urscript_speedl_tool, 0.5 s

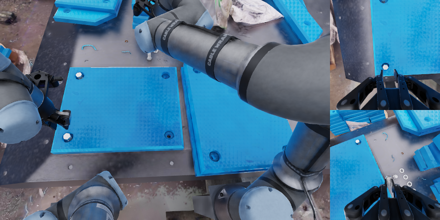R -40 601 579, -33 94 10, 38 4 92, 16. L -323 625 221, 5 100 -5, 100 -5 4, 37. Camera 753, 5 91 42, 100 -5 0

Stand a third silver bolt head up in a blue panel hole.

speedl(in_tool([0.057, -0.101, -0.062, 0.00, 1.16, 0.00]), a=5) # right
rq_move(255) # right
speedl(in_tool([0.249, 0.121, -0.073, -1.08, -0.24, 0.24]), a=5) # left
rq_move(145) # left
